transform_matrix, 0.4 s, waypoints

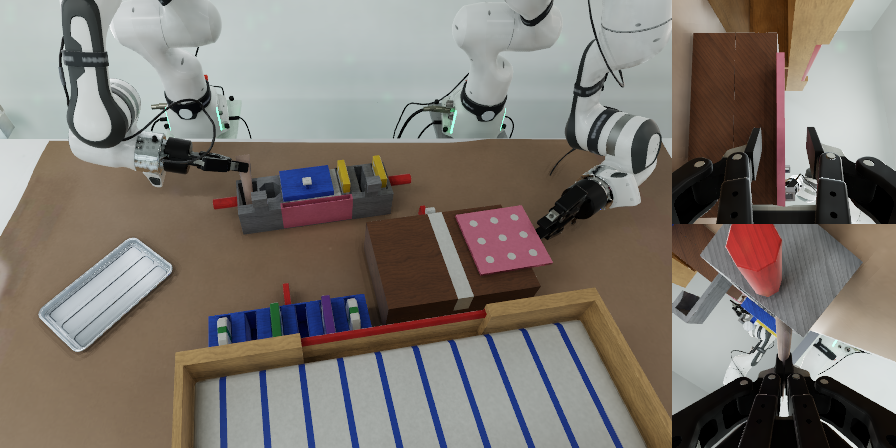R 328 -213 106, 1 97 -24, -77 -15 -62, 5. L 502 403 104, 57 -82 1, -1 1 100, 40. Camera 1060 -13 860, -60 1 -80, 1 100 0
right matrix: 0.636 -0.772 0.009 0.328 -0.193 -0.148 0.970 -0.213 -0.747 -0.619 -0.243 0.106; gripper: 0.005
left matrix: 0.821 -0.008 0.571 0.502 0.571 0.010 -0.821 0.403 0.001 1.000 0.012 0.104; gripper: 0.040

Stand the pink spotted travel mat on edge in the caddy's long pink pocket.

right matrix: 0.637 -0.771 0.001 0.328 -0.188 -0.154 0.970 -0.213 -0.747 -0.618 -0.243 0.106; gripper: 0.000
left matrix: 0.814 0.009 0.581 0.510 0.581 -0.006 -0.814 0.380 -0.004 1.000 -0.010 0.105
